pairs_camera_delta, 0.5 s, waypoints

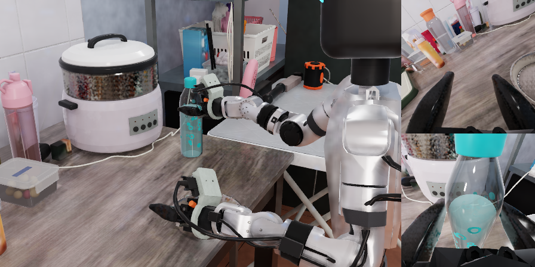R -27 -80 1323, -72 -8 69, 68 -28 68, 67. L -64 145 883, -75 -7 66, 65 13 75, 54. Camera 597, -1 -92 -39

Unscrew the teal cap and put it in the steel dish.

R: position x=+12 y=-30 z=-27 rotation rx=+0.2 ry=+0.1 rz=-0.5 grip=-19 | L: position x=+1 y=-32 z=+4 rotation rx=-10.5 ry=+5.0 rz=+12.4 grip=-1
